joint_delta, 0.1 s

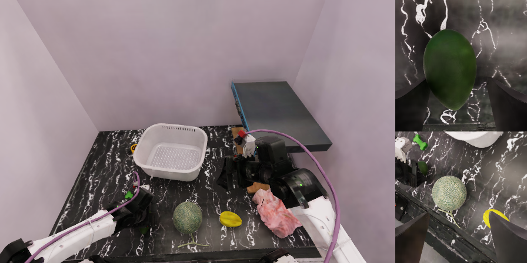R joints 20 62 77 -54 -23 13, 233 -145 308, 54 59 -60, 44 -80 -40, 76. L joints -38 72 35 -34 -13 -36, 191 184 37, 40 -1 -92, 1 -100 1, 69. Camera -68 -53 856, 69 0 -73, -3 -100 -3

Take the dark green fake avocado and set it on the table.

R500500500500500500501 L499501501496501501501
